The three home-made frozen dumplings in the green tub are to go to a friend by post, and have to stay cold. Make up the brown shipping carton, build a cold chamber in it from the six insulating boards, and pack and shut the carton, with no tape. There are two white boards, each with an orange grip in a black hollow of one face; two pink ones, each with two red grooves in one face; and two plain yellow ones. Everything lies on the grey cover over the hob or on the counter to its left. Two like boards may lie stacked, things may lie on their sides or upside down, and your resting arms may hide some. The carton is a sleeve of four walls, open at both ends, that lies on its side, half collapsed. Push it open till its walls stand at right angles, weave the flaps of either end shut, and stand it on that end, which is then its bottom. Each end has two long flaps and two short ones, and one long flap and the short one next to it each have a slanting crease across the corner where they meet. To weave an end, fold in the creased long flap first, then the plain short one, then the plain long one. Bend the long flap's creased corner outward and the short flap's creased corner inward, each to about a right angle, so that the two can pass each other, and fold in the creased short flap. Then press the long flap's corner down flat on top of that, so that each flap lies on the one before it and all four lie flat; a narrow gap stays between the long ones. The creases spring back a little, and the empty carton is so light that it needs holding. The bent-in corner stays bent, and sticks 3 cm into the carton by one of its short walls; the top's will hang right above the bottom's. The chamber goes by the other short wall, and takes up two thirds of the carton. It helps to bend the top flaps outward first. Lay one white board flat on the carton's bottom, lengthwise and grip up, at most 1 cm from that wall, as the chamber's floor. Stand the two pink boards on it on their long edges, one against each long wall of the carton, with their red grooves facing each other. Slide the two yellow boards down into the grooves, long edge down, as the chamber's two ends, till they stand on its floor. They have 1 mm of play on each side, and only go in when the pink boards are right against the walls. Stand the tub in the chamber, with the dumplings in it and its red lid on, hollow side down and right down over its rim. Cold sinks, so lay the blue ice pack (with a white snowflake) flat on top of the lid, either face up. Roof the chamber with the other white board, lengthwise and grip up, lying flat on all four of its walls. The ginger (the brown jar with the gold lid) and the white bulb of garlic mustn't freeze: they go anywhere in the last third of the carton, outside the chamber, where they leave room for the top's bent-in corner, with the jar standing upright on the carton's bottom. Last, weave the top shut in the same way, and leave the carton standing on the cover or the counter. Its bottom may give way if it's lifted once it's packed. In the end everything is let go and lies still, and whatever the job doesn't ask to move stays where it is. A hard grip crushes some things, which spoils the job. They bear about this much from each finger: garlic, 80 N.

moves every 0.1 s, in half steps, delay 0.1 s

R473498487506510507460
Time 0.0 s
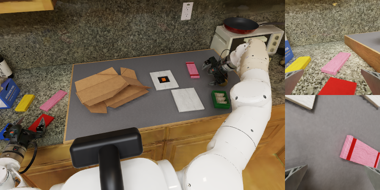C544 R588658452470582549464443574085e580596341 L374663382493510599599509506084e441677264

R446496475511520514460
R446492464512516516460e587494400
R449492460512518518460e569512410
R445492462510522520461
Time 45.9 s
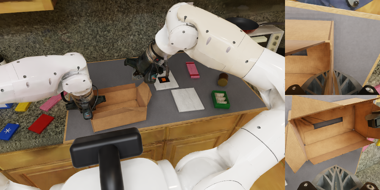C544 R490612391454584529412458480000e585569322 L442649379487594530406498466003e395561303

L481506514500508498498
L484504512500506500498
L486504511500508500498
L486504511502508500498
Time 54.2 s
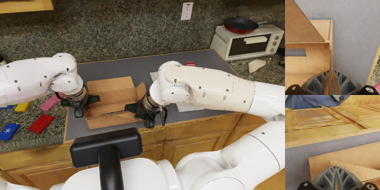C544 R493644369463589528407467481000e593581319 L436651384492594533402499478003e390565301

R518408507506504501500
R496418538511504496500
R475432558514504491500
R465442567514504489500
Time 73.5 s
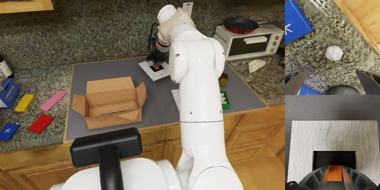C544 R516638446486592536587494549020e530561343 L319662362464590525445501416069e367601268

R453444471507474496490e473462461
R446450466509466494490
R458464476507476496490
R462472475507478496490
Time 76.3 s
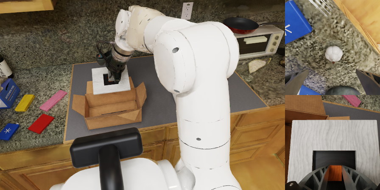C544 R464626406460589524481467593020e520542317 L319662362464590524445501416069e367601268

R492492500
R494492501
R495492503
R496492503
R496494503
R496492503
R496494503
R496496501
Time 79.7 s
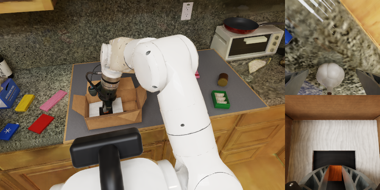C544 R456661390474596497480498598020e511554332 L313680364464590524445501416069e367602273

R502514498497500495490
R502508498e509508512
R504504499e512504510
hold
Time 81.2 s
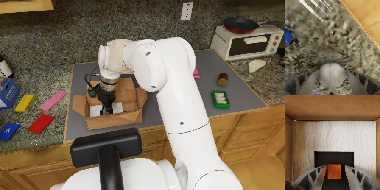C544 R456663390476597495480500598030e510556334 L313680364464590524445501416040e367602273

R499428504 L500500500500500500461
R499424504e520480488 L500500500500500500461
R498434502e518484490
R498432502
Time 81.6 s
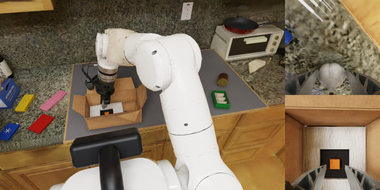C544 R456651390477597495480500598031e512553331 L313680364464590524445501416040e367602273

R500430502
R499434504
R500460502
R500470502
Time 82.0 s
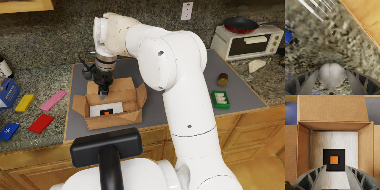C544 R456638390476597495480500598031e514551329 L313680364464590524445501416040e367602273

R502468500
R500466502
R500472500e511498502
R500480500e511500504
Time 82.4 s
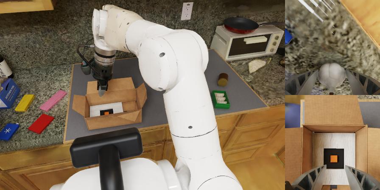C544 R456633390476597495480500598031e514550328 L313680364464590524445501416040e367602273

R500482500
R502486500
R500486500
R500486500
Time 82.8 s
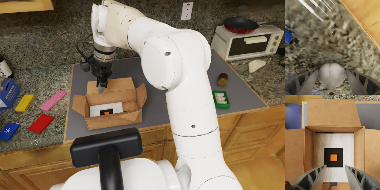C544 R456629390476597495480500598031e515550328 L313680364464590524445501416040e367602273

R500488500
R500494498
hold
hold
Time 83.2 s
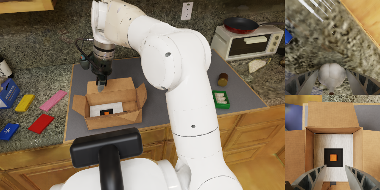C544 R456627390476597495480500598031e516550328 L313680364464590524445501416040e367602273

hold
R527494513502510502540 L508472500498502498490
R553490528505520503540 L517442503
R562486534505526505528 L519424512
R560484532504526507509 L539436519504506497490
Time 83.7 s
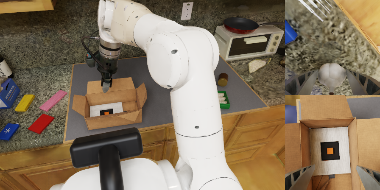C544 R463626394475597500489497599067e519548327 L315674364465591522445499416040e367601273

R560486532504524507500 L553450518501508496490
R560486532504524507500 L561454516501506496490
R537490519501514506500e538494498 L539468510
R537494519503514505500e541496500 L539468512502506498490
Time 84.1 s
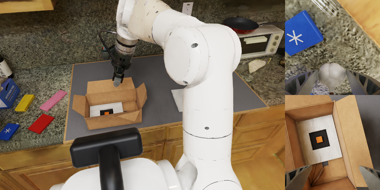C544 R474624400472596507505494600072e527545325 L325665366468592524442501419040e368599272

R548496527504520507500 L550464512499506496490
R562494532504526507500 L563454518501508496490
R539494520503516505500 L540468514
R537498519503514505500 L539468512500506498490
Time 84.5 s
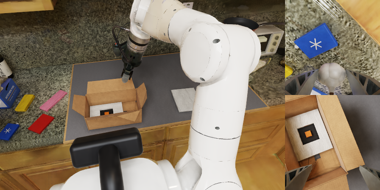C544 R483623405470594513519492598072e534544324 L334658368471593524439502421040e368598273

R548502527503520505500 L551464512499506496490
R562502532503524505500 L566454521501508496490
R536502517501514506500 L539470512
R537504519501516506500 L541472512500504498490
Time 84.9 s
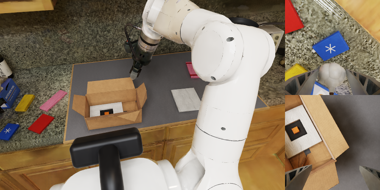C544 R493623411469593520531490594072e540544323 L344652370475594524436503423040e368596275

R548508527503520505500 L553468511499506496490
R562510532506524507500 L570460520501510496490
R536506517503516505500 L541472512
R536508517501516506500 L543476511500506498490e508470509
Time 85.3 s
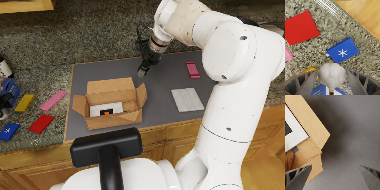C544 R502624416469591527544489589072e545544323 L354647373478594525433504426040e369593277

R547510527503520505500 L556474513499506496490e511462512
R562516532503524505500 L567468517499508496490
R536510517501514506500e531508502 L540480508
R536510517503514505500e533510501 L542482508500504498490
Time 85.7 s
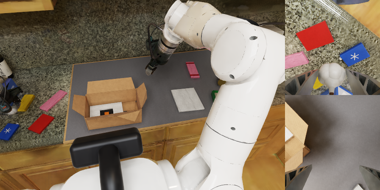C544 R511626421471590533556489582072e549545323 L364642375482595525430506428040e371587280

R548512527504520507500 L557478511499506496490
R561514530504524507500 L573472515499510496490e518458519
R537510519501516504500 L543480511500506498490e516460509
R537510519501516504500 L539482508498504498490
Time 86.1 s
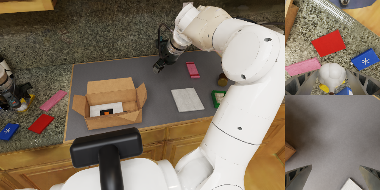C544 R521628426472588539566489574072e555547323 L376639378486596525428507431040e373583283

R549512529503520505500 L553482509497506496490
R564516534506524507500 L568474514499508496490
R539512519503516505500 L543480509
R537514519501516506500 L543480509500506498490e522460508
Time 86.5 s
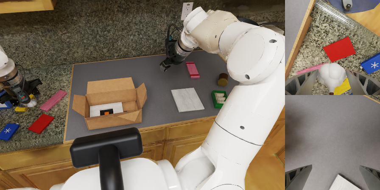C544 R530630432475586545576489564072e558549324 L386636379489597524425508434040e376577286

R547518527503520505500 L558478512499506496490e529452512
R564522532503524505500 L564470515500508498490
R539514519501514506500 L539482508
R539516520503516505500 L540482508500504498490
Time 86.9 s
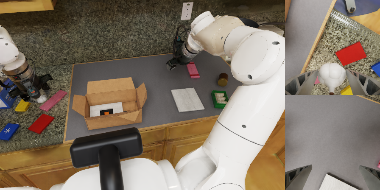C544 R539632436478584550584490553072e561551325 L397632382493597523423509437040e381570289

R549522529503522505500 L558478512499506494490e533460513
R564530532503524505500 L571472516499508494490e543452518
R541520518501514504500e520520510 L535482509
R539524519501516504500 L537484509500504498490
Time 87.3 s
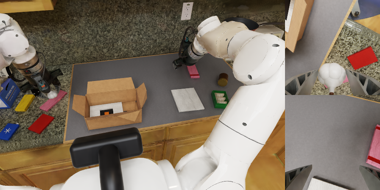C544 R549636442483582554591492542072e564554327 L408628384497597523420511441040e387564293

R549528529506520507500 L555482511499506496490
R561538530504524507500 L570478514499508496490e545462519
R540528516501516504500 L545486509e540464508
R539528519503514504500 L537486509500504500490
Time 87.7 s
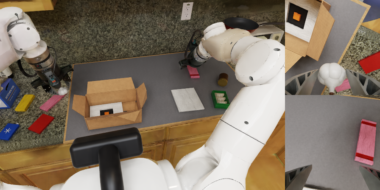C544 R558640447487580558595494529072e567558330 L419625386501598522418513444040e392560296

R548532527503520505500 L551486512499504496490
R561544528501524506500 L571486516499508494490
R539530519501514504500 L545492511499506496490e535480513
R539528519503514504500 L547494509499506496490e537480513
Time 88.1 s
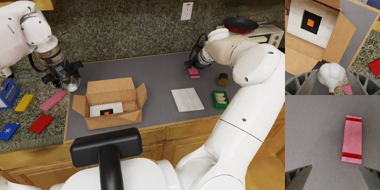C544 R567646452492579561598496517072e569563333 L430623389504598521417515447040e399556299

R548532527505520505500 L553492511498504498490
R561542528503524505500 L571492516499508496490
R540532516501516504500 L545496509500506498490
R515514505 L547498509499504496490
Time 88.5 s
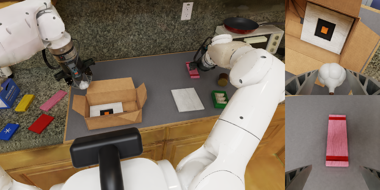C544 R576651457498577564600499504072e570567336 L440622391507598520415516450040e406553303

L562498514499506494490e539492520
L570500514497508495490e546492525
L541498510
L532500508500504498490
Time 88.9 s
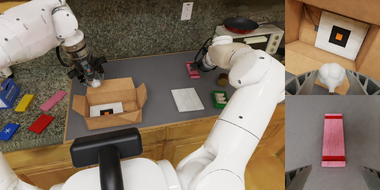C544 R577652457499577564600499503072e570568337 L452621393511598518413519454040e412552307

L534500507
L538500504499504496490
L529498504
L524498505e524494505
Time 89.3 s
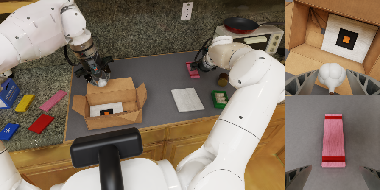C544 R577652457499577564600499503072e570568337 L458621394513598518413520455040e416552309

L519498504500502498490e525492503
L513498503
L509496504500502500490
L513498503
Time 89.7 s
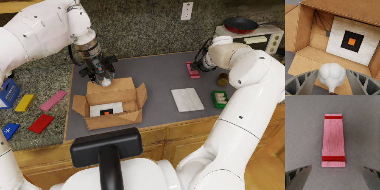C544 R577652457499577564600499503072e570569337 L462621395514597517412520457040e419552310

L513498503
L512500500
L506500499
hold
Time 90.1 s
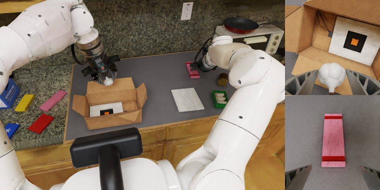C544 R577652457499577564600499503072e570569337 L464621396514598517412520457040e421552311

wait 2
R498520511 L525512484490502502490
R498540521498498500500 L547524470481502506490
R497554523 L562532465479502508490
R497532515 L537518482489500506490
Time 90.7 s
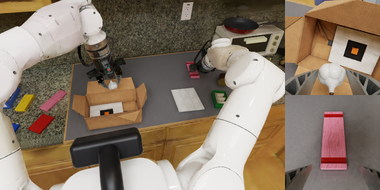C544 R577657460498577564600500503072e569572340 L470624392512599508411514456040e426553314

R494524511 L535520482489500506490
R495524517 L541526473483500508490e557514521
R495532517 L556536466479502508490e568520525
R495536517 L533550481487500507490
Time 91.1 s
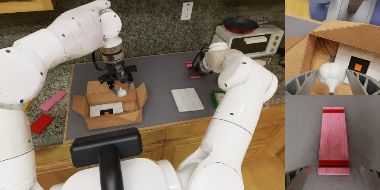C544 R577663463498577564600500503072e567577344 L479629386507600497411505455040e435556319

R494536520 L520564490493498504490
R494522511 L505544493495500503490
R497508505 L501546496
R496500501 L498558500
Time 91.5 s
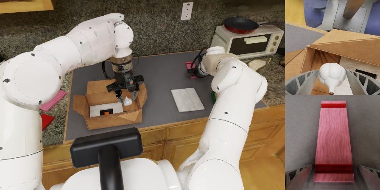C544 R577669465498577564600500503072e565582347 L483639384505600492411501455040e440559322

R496500501 L495568497
R496500501 L495556497
R496500499 L495544497
R496500499 L495526497
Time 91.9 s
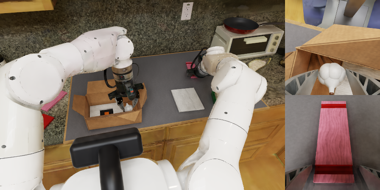C544 R577669466498577564600500503072e565582347 L483650384505600492410501455040e440561323

L496522499
L498522500
L498526498e508502500
L498520498
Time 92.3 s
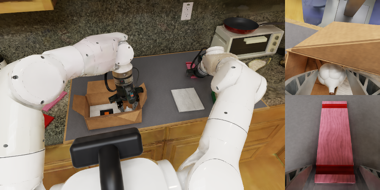C544 R576669466498577564600500503072e565582347 L483655384505600492411501455040e440562324

L496516499
L496514499
L496516499
L498516498
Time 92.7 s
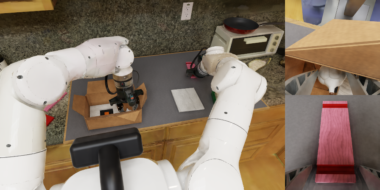C544 R576669466498577564600500503072e565582347 L483658384505600492411501455040e441562324

L498510498
L498506498
hold
hold
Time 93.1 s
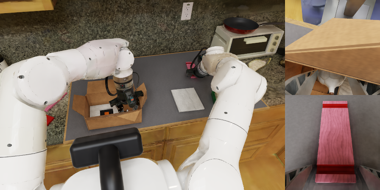C544 R576669466498577564600500503072e565582347 L483659384505600492410501455040e441563325

hold
R500500500500498500460 L498502500500498500514
R500500500500498500460 L498500500500498500507
R504500501500500500460 L500470500500500500505
R504500501500500500460 L500440500
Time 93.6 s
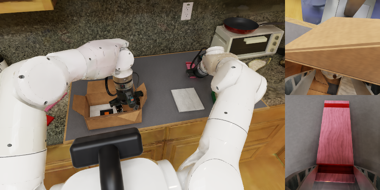C544 R576669465497577563600500504052e565582347 L483659383504600491411500455048e441562324

R502500502500500500460 L503420505
R500500500500500500460 L504418507
L503424505
L503446505
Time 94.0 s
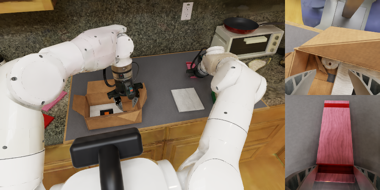C544 R576669465498577563600500504052e565582348 L482646383504600491411499455047e441560322

L503456504
L502458502
L503458504
L503466504
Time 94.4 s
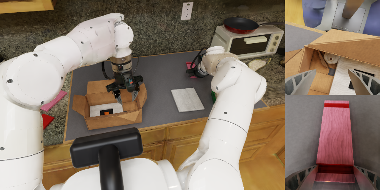C544 R576669465498577563600500504052e565582348 L483638383504600491411499455047e441559321

L503472504
L503476504
L502478502
L498480502
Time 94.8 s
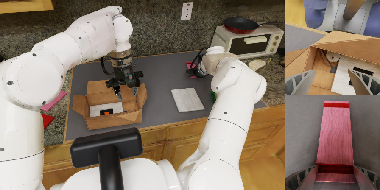C544 R576669465498577563600500504052e565582348 L483633383505599491411501455047e443558320

L495482505
L495482505
L495486503
L495490503
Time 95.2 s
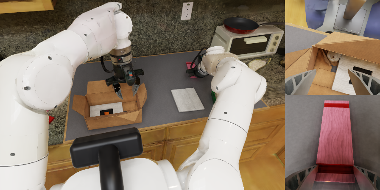C544 R576669465498577563600500504052e565582348 L484630383506599492411501455047e448555317

L496494503
L498496502
L498496502
L498494502
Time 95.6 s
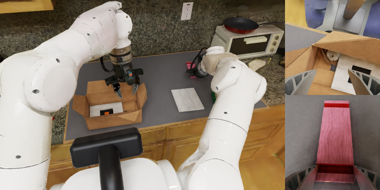C544 R576669465498577563600500504052e565582348 L483630383505600492411501455047e451555316

L500496502
Le493500504
Le491502504
Le491500504
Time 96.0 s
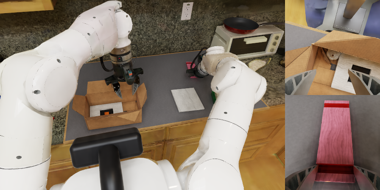C544 R576669465498577563600500504052e565582347 L483630384505600492411501455047e451554316

Le491500504
R493458495500498502490 L478472504508492490487
R488414490499498504490 L455442507514484481487
R460402476499490513490 L435424510518478478493
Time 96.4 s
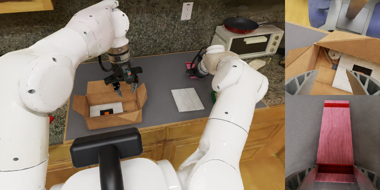C544 R575665464497578562600501505052e565580346 L481626384510599496412507452038e448552313

R436420458498484519490 L438428507518478478500e411460445
R436446450494486520490 L447440503514482481500e417474454
R448452458495488517490 L465448501512488479500
R451458463497488515490 L468454503511488483500
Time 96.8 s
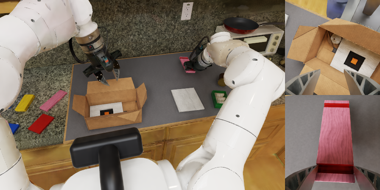C544 R563651456482579558598512514052e568570339 L470612386524597510422525443035e433544302

R451462461497488515490 L460454504511486485500
R451462459497488517490e524486468 L460452504511486483500
R451460459497488517490e524488470 L460454504511486483500e446498466
R449462462495488517490 L460454506511486483500e446500466
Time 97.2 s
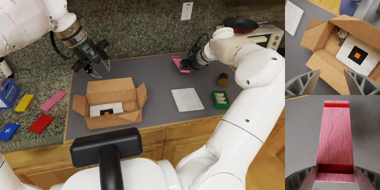C544 R553645447469579553595523522052e572566333 L462603387533592520431538438035e425541294

R447464460495488517490 L466452503511488483500
R449464460497488515490 L466452503511486483500
R449466460495488515490 L476474503506492491500
R447468460495488517490 L492492500
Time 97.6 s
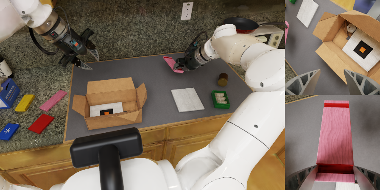C544 R542638438456577547590534529052e575564329 L455594388540587530441549436035e417541288

R447470460495486517490
R446470456495486517490
R446468458497488517490e499486484
R446468458495488517490e495484487
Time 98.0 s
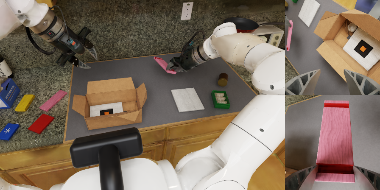C544 R531633429443572539582545536052e576563326 L454593388540586531442550436035e416541288

R446468458495486515490
R442468459497486515490
R444470458495488515490
R446470456495488517490
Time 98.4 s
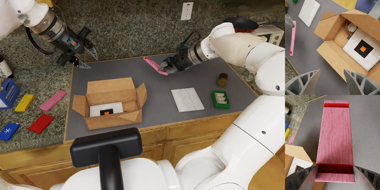C544 R520628420432567530573555541052e576561323 L455593388540586531442550436035e416541288

R446468458496486519490e492486493
R446470456495486517490e487484495
R446474458495488513490
R442470455495486517490
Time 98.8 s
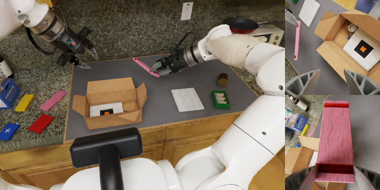C544 R509623411422560521562565545052e576559322 L455593388540586531442550436035e416541288

R444472457495486517490
R444476457495486517490e490492500
R444478457495488517490e486490503
R444482455495486515490
